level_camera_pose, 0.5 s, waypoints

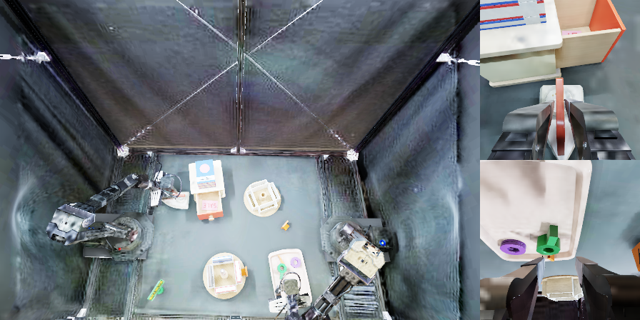R 193 1181 25, -9 75 65, -99 -2 -12, 30. L -267 1170 401, 64 77 -1, -1 0 -100, 10. Camera 1256, 2 90 44, 100 -2 0
R548795256491575565401498488030 L433793350564577499499500400010

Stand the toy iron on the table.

R549801260509577563401499515030 L433793350564577499499500400000
